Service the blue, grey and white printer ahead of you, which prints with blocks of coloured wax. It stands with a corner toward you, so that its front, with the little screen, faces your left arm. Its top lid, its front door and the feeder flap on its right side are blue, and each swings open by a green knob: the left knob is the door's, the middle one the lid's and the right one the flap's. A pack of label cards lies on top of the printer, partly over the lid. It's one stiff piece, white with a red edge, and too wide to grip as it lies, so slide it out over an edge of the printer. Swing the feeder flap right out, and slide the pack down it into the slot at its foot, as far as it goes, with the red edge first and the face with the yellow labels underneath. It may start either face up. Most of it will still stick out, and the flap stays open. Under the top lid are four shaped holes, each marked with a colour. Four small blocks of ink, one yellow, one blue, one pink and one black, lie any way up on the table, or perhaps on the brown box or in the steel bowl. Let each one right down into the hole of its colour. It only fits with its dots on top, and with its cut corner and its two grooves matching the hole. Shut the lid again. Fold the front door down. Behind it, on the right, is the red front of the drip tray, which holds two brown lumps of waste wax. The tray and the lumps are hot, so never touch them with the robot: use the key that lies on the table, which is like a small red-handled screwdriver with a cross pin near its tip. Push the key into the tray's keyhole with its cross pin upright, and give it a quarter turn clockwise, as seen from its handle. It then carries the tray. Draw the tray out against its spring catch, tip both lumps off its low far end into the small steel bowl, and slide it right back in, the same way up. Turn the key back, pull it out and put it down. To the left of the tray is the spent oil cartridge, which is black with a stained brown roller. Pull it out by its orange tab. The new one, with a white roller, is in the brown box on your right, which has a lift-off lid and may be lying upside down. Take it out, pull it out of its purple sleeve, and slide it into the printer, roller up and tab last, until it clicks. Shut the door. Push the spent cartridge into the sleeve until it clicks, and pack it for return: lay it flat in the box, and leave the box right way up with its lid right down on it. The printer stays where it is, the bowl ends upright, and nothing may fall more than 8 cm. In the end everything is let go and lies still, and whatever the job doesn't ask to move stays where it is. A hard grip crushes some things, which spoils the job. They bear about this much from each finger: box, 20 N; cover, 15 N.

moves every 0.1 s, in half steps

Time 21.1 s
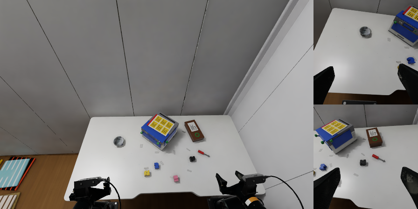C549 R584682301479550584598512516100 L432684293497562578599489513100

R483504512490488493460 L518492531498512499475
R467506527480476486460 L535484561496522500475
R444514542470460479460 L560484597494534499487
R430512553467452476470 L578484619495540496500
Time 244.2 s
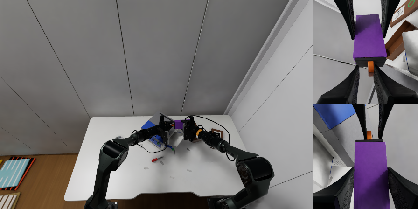C549 R542697380448547571491414551050 L528698382584518552510588453024

L482500482499500502506
R498496499 L462498468
R525500527494520508490 L445490462
R558506554484542515490 L433484468
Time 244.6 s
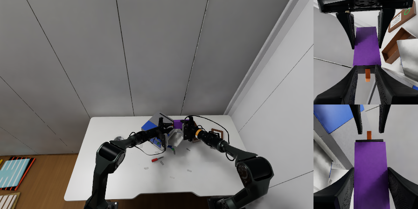C549 R541696381448546572495414551050 L526694375586516548510588453027

R598522578471566524490 L424480483497494505500
R623538586461582530490 L418478492497492507500
R634556573452588535490 L435490502495490506500
R630568558449588538490 L454506509493490505500
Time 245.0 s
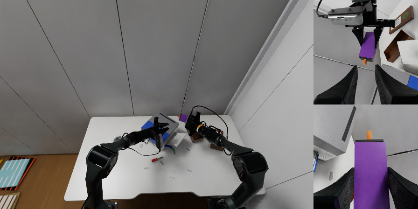C549 R555701394469553579533428561050 L519688371586515548510589455027

R614580535446584543490 L465520517493490505500
R601588520444578547490 L467524518493490505500
R582598504443574550490 L467524518493490505500
R570604493443572555490 L469524518493490505500
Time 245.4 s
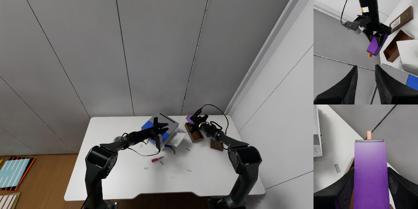C549 R568714399485569571574460554050 L518688371586516548510588454027

R551596487448564553490 L474520517496492505500
R537588482452556550490 L481514513496494505500
R524566483461544539490 L490510506
R517548484469532532490 L496508503
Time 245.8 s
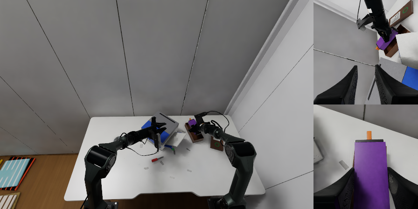C549 R572727397486580559594492534050 L515690373584518551510588453027

R515528487480518519490 L499504502
R514516489487508509490
R514510489492502503490
R513508491494500499490
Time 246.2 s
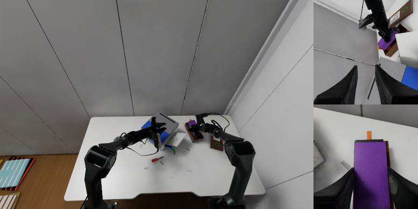C549 R572729397484581557596499528050 L515690373584519551509588453027

R514508489494500499490
R514508489494500499490
R511508490494500499490
R506506492
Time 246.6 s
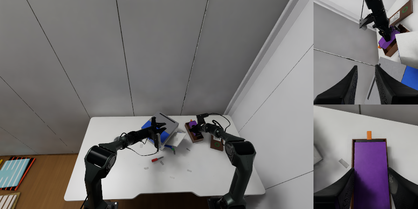C549 R573729396484582555596500528050 L515690373584519551509587452027

R503502495
hold
hold
hold
